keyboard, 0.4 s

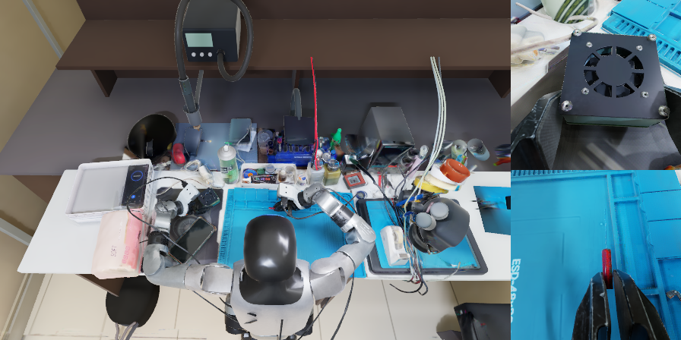R 59 928 482, -76 65 5, 10 5 99, 6. L -201 952 526, 67 53 52, 61 -1 -79, 63. Camera 982, -1 82 57, 100 2 0

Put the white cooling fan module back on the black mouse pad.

R> x6 L> f3 z19
